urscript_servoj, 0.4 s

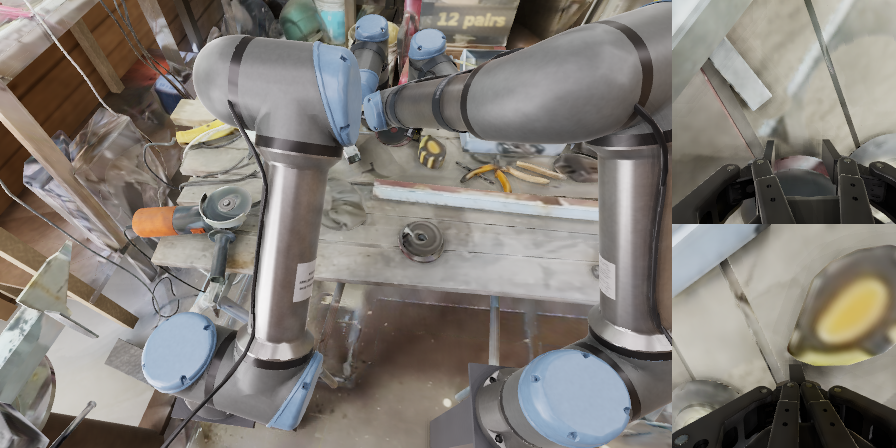R joints -62 -127 -91 -47 84 142, 686 -95 15, 14 -5 -99, -90 42 -15, 0. L joints -99 -135 -77 -50 89 -74, 744 24 16, 15 -5 -99, 89 -42 15, 47. Camera -111 -4 765, 54 11 -83, 12 -99 -6
servoj([-1.0789, -2.2144, -1.5843, -0.8157, 1.4583, 2.4767]) # right
rq_move(255) # right
servoj([-1.7205, -2.3573, -1.3400, -0.8668, 1.5508, -1.2998]) # left
rq_move(119) # left

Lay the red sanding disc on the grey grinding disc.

servoj([-1.0985, -2.2245, -1.5160, -0.9178, 1.5183, 2.4630]) # right
servoj([-1.7297, -2.3746, -1.2590, -1.0009, 1.5632, -1.3110]) # left
rq_move(120) # left
